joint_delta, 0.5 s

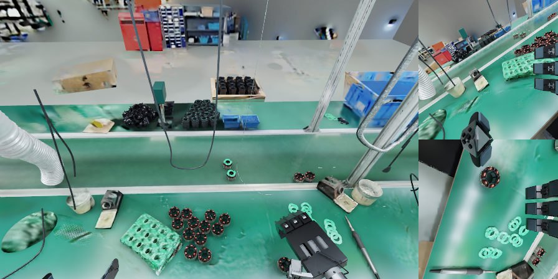R joints 63 -59 -119 -104 90 -40 -90, 281 -274 92, -8 -22 -97, -94 35 -1, 97, tips -110 -48 142, -145 -155 136, -122 -178 135, -95 -196 128. L joints -9 -65 -158 134 -116 -81 -17, 218 409 141, 89 29 -35, 30 -95 -3, 114, tips -111 41 144, -161 174 130, -136 197 130, -109 215 122. Torso joints 27. Base. Camera 41 2 816, 75 0 -66, 0 -100 0

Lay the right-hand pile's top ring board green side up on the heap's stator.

R509491517519500476511499t500500500i500500500m500500500r500501500 Lt500500500i500500500m500500500 B500500500
